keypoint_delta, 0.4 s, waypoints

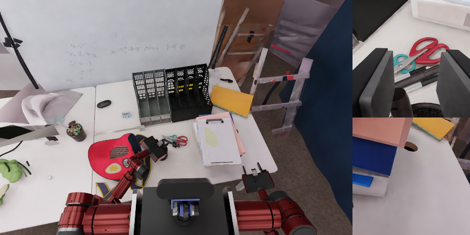R 462 1150 385, -3 35 94, 94 -30 14, 78. L -65 1161 551, 62 48 63, 66 13 -74, 26. Camera 1311, 1 84 54, 100 -1 0

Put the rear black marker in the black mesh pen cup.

L563493541461571441505555449
